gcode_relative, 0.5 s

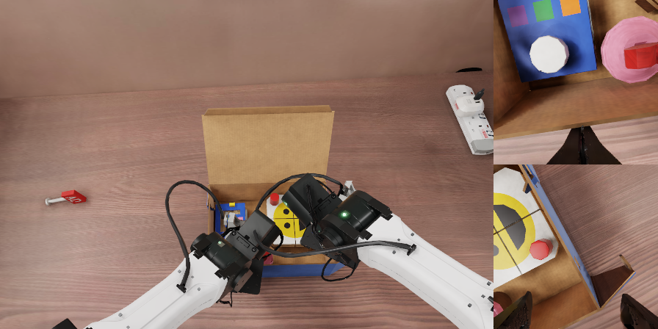R 257 -110 138, 26 -16 -95, -50 -86 1, 56. L 215 78 86, 19 -3 -98, -19 -98 -1, 0. Camera 10 55 898, 49 -1 -87, -4 -100 -1

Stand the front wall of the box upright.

T1 G91 G1 X-33.0 Y-0.8 Z-6.6 A1.7 B5.7 C-11.6 S64.5
